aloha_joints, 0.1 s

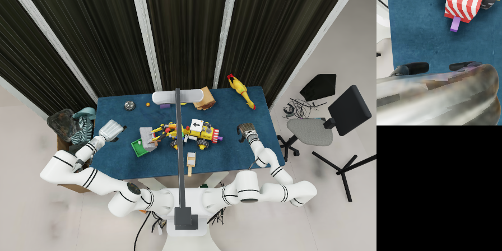R joints -6 -80 71 -120 15 35 235, 368 -329 141, -3 34 -94, 100 -1 -4, 33, tips -7 89 125, -20 117 149, -18 82 83, -33 77 73, -53 77 67. L joints -49 -32 26 -100 103 73 -8, 368 346 270, 17 -15 -97, 78 -59 22, 38, tips -4 89 141, 14 122 161, 19 77 104, 39 77 99, 54 76 80. Camera -154 7 1356, 45 -3 -89, -6 -100 0
[-0.859, -0.563, 0.450, -1.742, 1.789, 1.267, -0.132, 0.37, -0.004, 0.089, 0.141, 0.014, 0.122, 0.161, 0.019, 0.077, 0.104, 0.039, 0.077, 0.099, 0.054, 0.076, 0.080, -0.108, -1.391, 1.239, -2.096, 0.264, 0.610, 4.096, 0.33, -0.007, 0.089, 0.125, -0.020, 0.117, 0.149, -0.018, 0.082, 0.083, -0.033, 0.077, 0.073, -0.053, 0.077, 0.067]

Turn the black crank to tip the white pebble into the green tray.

[-0.723, -0.643, 0.430, -1.747, 1.688, 1.378, -0.063, 0.48, -0.004, 0.089, 0.140, 0.014, 0.122, 0.161, 0.019, 0.077, 0.104, 0.039, 0.077, 0.099, 0.054, 0.076, 0.080, -0.108, -1.391, 1.240, -2.096, 0.264, 0.610, 4.095, 0.40, -0.007, 0.089, 0.125, -0.020, 0.117, 0.149, -0.018, 0.082, 0.083, -0.033, 0.077, 0.073, -0.053, 0.077, 0.067]
